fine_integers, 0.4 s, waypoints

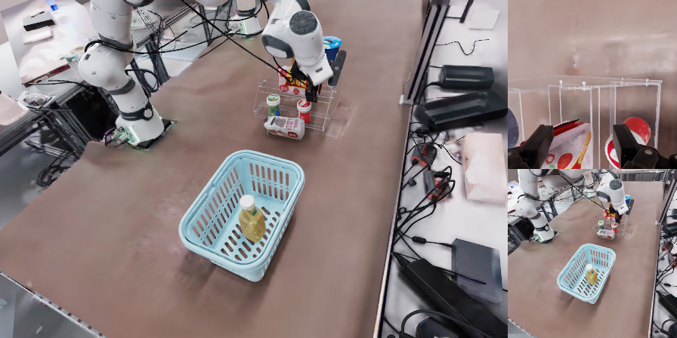R 656 293 135, 1 49 -87, -4 -87 -49, 62. Camera 879 -606 743, -36 57 -74, 90 41 -12
65627,29331,13522,-26245,497,-11,6243

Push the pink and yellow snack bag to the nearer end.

59673,29823,13284,-26213,339,-87,6280
